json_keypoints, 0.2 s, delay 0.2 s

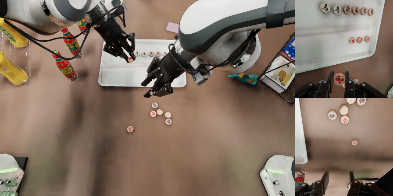R 263 -8 188, -23 60 -77, -97 -22 12, 42. L 420 56 151, -22 -48 -85, 5 -88 48, 24. Camera 0 0 700, 41 -2 -91, 0 -100 2
{"right": {"points": [291.0, -79.3, 280.1, 293.3, -0.9, 184.1, 233.4, -14.5, 191.6]}, "left": {"points": [446.1, 113.6, 252.8, 421.1, 36.9, 161.2, 419.0, 75.3, 140.2]}}

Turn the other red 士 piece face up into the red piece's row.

{"right": {"points": [262.9, -45.5, 254.8, 264.3, 24.4, 152.6, 211.0, -5.8, 149.5]}, "left": {"points": [458.5, 75.7, 214.1, 435.5, 30.4, 104.8, 442.1, 48.4, 97.9]}}
